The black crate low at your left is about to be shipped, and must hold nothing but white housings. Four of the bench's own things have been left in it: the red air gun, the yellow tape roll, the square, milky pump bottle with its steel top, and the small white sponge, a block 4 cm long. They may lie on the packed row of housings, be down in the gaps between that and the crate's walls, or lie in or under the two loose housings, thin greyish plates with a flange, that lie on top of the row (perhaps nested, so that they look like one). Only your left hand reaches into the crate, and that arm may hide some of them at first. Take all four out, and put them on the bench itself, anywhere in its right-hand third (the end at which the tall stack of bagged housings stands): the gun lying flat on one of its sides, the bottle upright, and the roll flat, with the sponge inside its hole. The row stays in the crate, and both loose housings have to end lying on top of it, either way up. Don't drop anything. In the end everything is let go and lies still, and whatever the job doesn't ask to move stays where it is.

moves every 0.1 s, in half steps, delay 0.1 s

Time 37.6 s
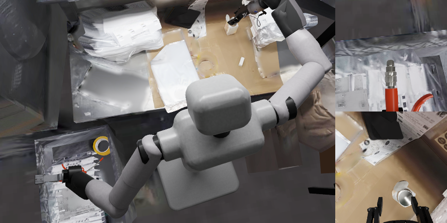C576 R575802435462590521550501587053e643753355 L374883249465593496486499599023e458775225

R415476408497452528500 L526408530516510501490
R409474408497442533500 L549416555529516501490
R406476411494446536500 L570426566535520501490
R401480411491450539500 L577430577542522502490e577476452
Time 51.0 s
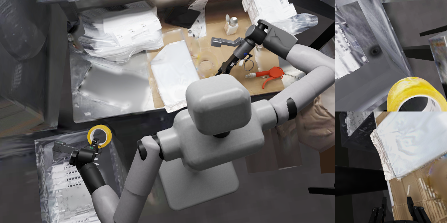C576 R554820366447565446507567574038e647752351 L422843290500593537525464590017e469758208

R362492489466510512500 L576406556538538500490
R363488485466510514500 L585428573534542495490
R364486483466510514500 L590446583529544491490e467486504
R367474476463510521500 L590462596525548489490e427486515
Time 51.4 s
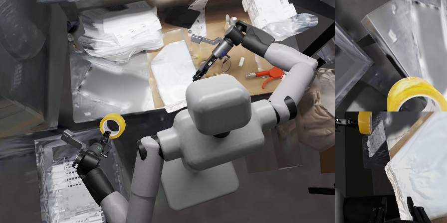C576 R527817364437547438506583556038e631765358 L439828304518580557546442567017e474755206

R369464470461510529500 L594474595521550488490
R378452463456512536505 L595474600523546482490
R384442456455514540505 L592472601525542477490e391504560
R397440454457514540500 L583470592526520456490e404500558
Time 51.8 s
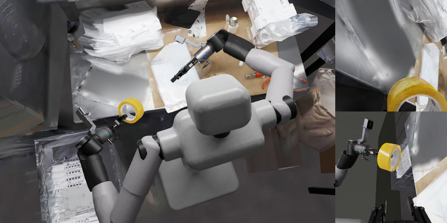C576 R502807357424511435488595530042e616778357 L459822324547565560554426539017e459757212

R405440455459512541500 L574474576524502434490
R431454466468508531500 L547482554520484429490
R452468473478506522500 L529484539515474431490
R476482490490504511500 L517490525509478448490e497518514
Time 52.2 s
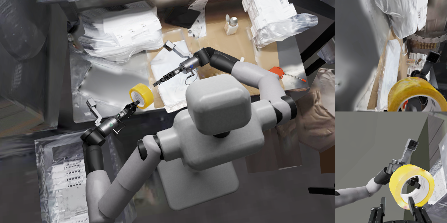C576 R488798351421480442468594510042e607787351 L471817336564527572510404528017e450760220

R491492495 L513494517507486467490e487504513
R499496502 L506498508503494486490
R499496502
R500496500 L497498503
